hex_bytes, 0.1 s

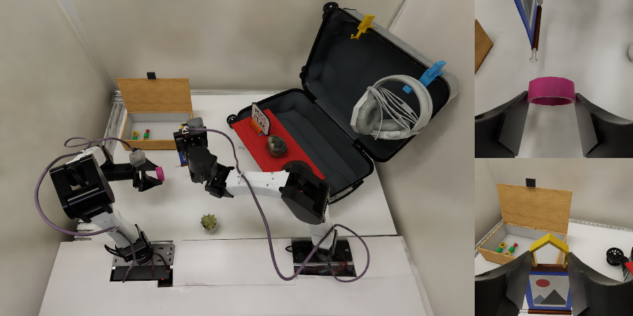R -151 680 516, -30 -8 95, 95 5 30, 44. L -277 848 438, 90 33 29, 33 -7 -94, 56. Camera 950, 1 86 52, 100 -2 0

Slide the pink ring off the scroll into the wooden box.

800800800800800800FFF800800800800800800D2E
